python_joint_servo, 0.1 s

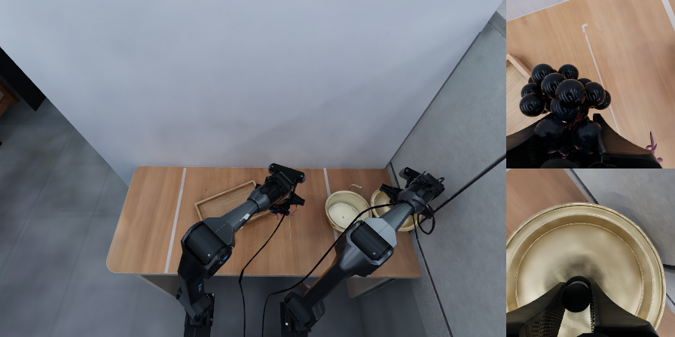R joints -50 117 -103 5 68 -13, 321 -491 135, 23 -13 -96, -58 -81 -3, 23. L joints -43 104 -82 11 57 -27, 338 -93 128, 32 -7 -95, -31 -95 -3, 34. Camera -101 -31 955, 56 4 -83, 5 -100 -1
right.servo_j([-0.870, 2.035, -1.803, 0.085, 1.185, -0.232])
right.gripper.move(0.023)
left.servo_j([-0.746, 1.808, -1.426, 0.185, 0.988, -0.480])
left.gripper.move(0.034)

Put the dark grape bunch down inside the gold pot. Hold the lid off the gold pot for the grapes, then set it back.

right.servo_j([-0.919, 2.052, -1.828, 0.096, 1.106, -0.281])
right.gripper.move(0.016)
left.servo_j([-0.818, 1.858, -1.524, 0.224, 0.991, -0.515])
left.gripper.move(0.029)
